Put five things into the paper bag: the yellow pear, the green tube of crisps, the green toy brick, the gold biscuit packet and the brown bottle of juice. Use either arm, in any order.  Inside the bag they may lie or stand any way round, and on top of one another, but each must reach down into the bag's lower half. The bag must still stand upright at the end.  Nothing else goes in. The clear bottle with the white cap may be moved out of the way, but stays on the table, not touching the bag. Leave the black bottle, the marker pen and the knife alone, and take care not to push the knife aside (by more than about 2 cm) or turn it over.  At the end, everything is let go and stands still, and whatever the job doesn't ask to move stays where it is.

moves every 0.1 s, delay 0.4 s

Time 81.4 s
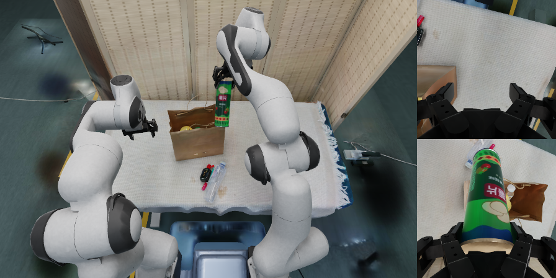C557 R521689445476597491406474478064e559657339 L432721399500600499402500481079e440634282

hold
hold
hold
hold
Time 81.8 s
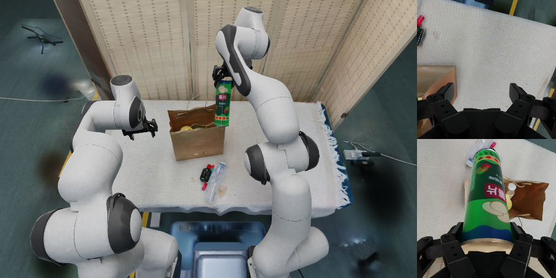C557 R521689446476597491406475478064e559657339 L432721399500600499402500481079e440634282

R495498504504500499490
R490496509507499498490
R482498512512498496490
R479502514515497495490
R478511511517497494490
R479518506516497494490
R483527499514498493490
R486531494512498493490
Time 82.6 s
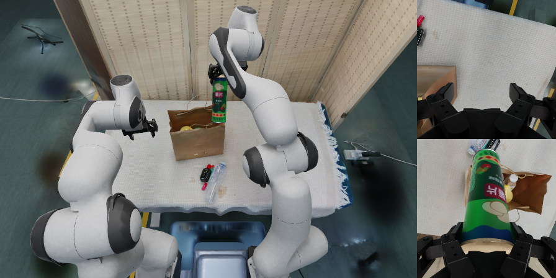C557 R516688450479598503406481472064e557654336 L432721399500600499402500481079e440634282

R489527492509498495490
R492526493507499496490
R496529493506500496490
R495533492506499496490
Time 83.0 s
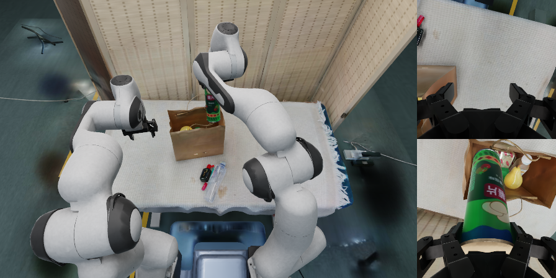C557 R507695451487596523406496465064e554647324 L432721399500600499402500481079e440634282

R494534493505499498490
R498533495503500498490
R500532497
R498534498502500499490
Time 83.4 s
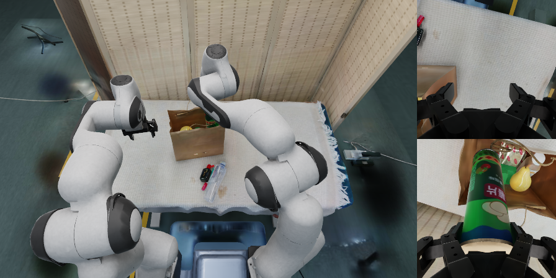C557 R504705449492595531407504464064e555643318 L432721399500600499402500481079e440634282

R498535500
R500535500
R501534501
R500533501
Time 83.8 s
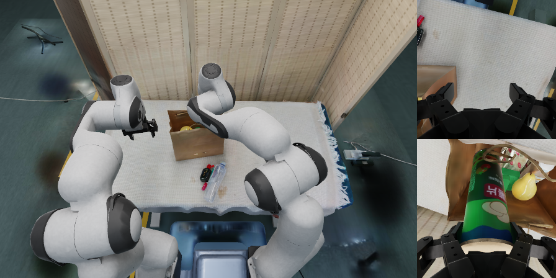C557 R502721446495593535408509463064e554643317 L432721399500600499402500481079e440634282

R500533501
R500519501
R500515502
R501514501
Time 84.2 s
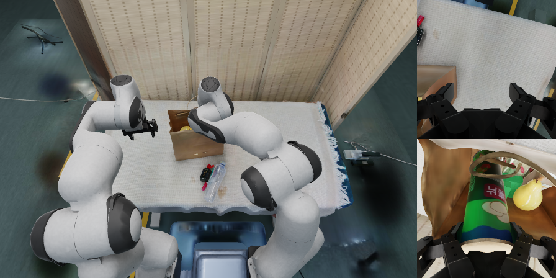C557 R501736445495593536408509463064e552645320 L432721399500600499402500481079e440634282

R501520501
R501517501
R500510501
R500508501
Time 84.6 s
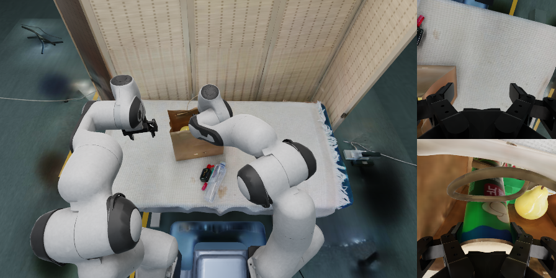C557 R501745445495593536408509463064e550647322 L432721399500600499402500481079e440634282

R500509501
R500509501
R500507501501500500515
R500507501501500500515
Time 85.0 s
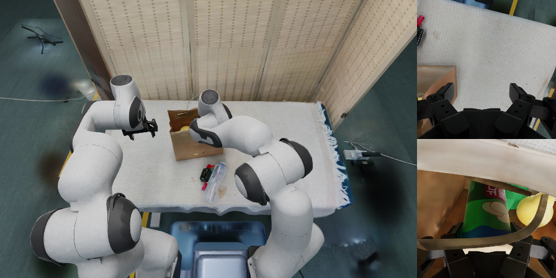C557 R502751445495593536408509463064e549648324 L432721399500600499402500481079e440634282

R501507501501500500515
R501505500500500499509
R501502500
hold
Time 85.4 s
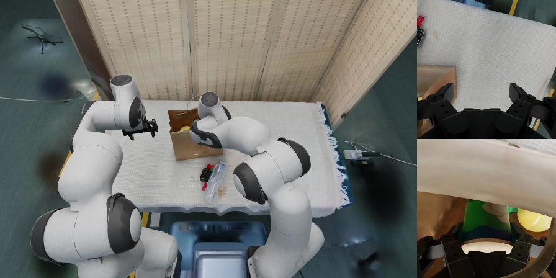C557 R501754445495593537408510463067e548649325 L432721399500600499402500481079e440634282

hold
R501502500
R501502500
hold
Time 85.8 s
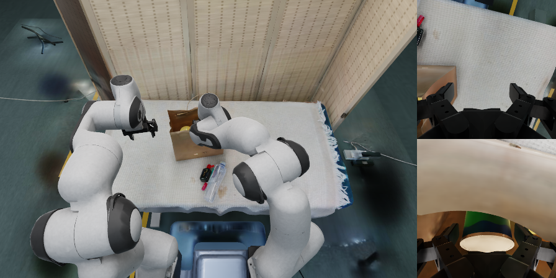C557 R501755445495593537408510462079e547650326 L432721399500600499402500481079e440634282

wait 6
R500492500
R500483500
R500467500
R500458498
R498451496495500500507
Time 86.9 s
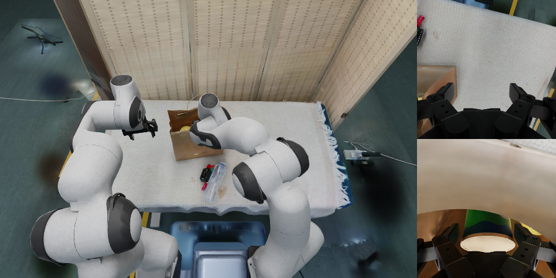C557 R502755445496593537408510463078e547650325 L432721399500600499402500481079e440634282

R496449494491500499507
R491446492486500499505
R489447490483500499500
R489454490482499499500
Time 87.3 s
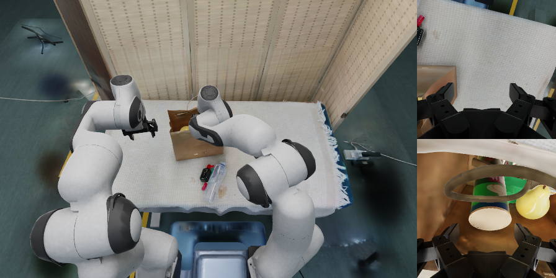C557 R501742445496593537408510463079e550647322 L432721399500600499402500481079e440634282

R490460493483499499500
R491471494486499499500
R491475495489499499500
R495487497494499500500
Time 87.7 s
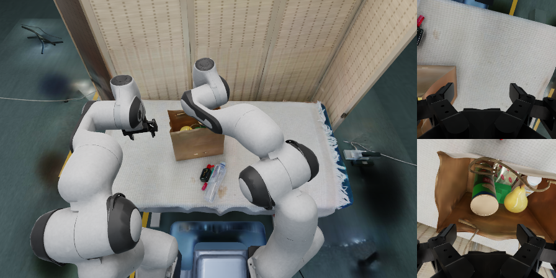C557 R499720441498598518408505462085e550646322 L432721399500600499402500481079e440634282

R498495499
hold
hold
R498499499
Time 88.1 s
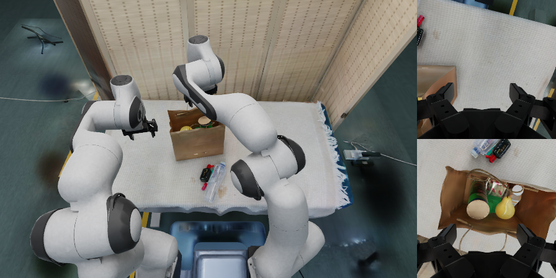C557 R496708439501600501408501461085e546653329 L432721399500600499402500481079e440634282

R499499499
hold
hold
hold
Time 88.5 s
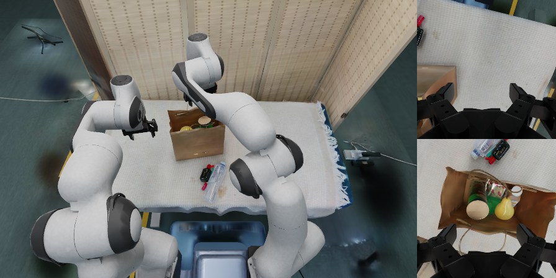C557 R495708439501600500408501461085e546654331 L432721399500600499402500481079e440634282

hold
hold
hold
hold
